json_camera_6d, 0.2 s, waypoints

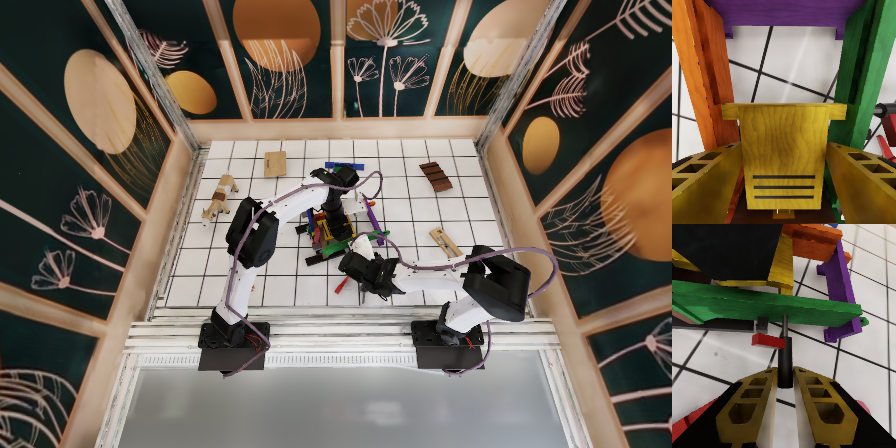R 87 111 974, -8 -21 97, 92 -38 0, 14. L 11 4 1020, 17 47 87, 33 80 -50, 75. Camera 951, -1 -51 -86
{"right": {"position": [0.087, 0.111, 0.974], "rotation": [-0.375, -0.899, -0.227, 0.923, -0.384, -0.003], "gripper": 0.014}, "left": {"position": [0.011, 0.004, 1.020], "rotation": [0.928, -0.373, 0.017, 0.332, 0.803, -0.495], "gripper": 0.075}}

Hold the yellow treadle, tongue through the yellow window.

{"right": {"position": [0.081, 0.104, 0.976], "rotation": [-0.374, -0.895, -0.243, 0.921, -0.389, 0.014], "gripper": 0.000}, "left": {"position": [0.012, 0.006, 1.019], "rotation": [0.933, -0.358, 0.016, 0.319, 0.808, -0.496], "gripper": 0.035}}
